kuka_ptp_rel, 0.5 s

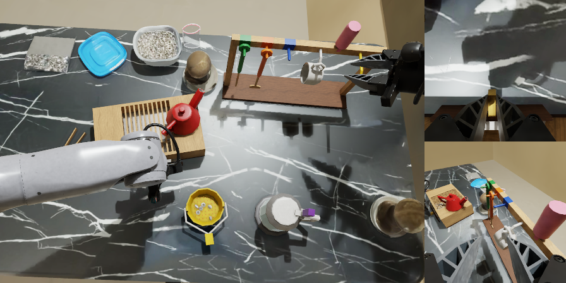R joints 13 -19 -26 -72 68 6 60, 509 -301 292, 40 71 -57, 87 -50 0, 32. L joints 21 -47 15 -107 32 -4 -67, 331 122 23, 8 1 -100, -22 98 0, 10. Camera 164 3 854, 30 -3 -95, 3 -100 4

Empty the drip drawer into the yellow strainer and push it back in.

R: GRIP(32.1)
L: PTP_REL {A1 -0.51, A2 -0.54, A3 -0.43, A4 2.56, A5 -0.63, A6 -2.14, A7 0.62}
L: GRIP(0.0)
